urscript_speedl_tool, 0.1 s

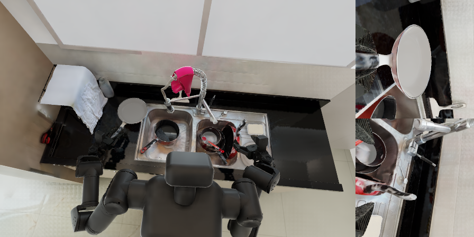R 389 1063 369, -17 59 79, 98 3 19, 95. L -354 1195 461, 40 45 80, 90 0 -45, 28. Camera 1258, 2 91 41, 100 -2 0

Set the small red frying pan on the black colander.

speedl(in_tool([0.004, 0.004, 0.004, 0.19, -0.02, 0.11]), a=5) # right
rq_move(0) # right
speedl(in_tool([-0.002, 0.025, -0.007, 0.00, 0.00, 0.00]), a=5) # left
rq_move(255) # left
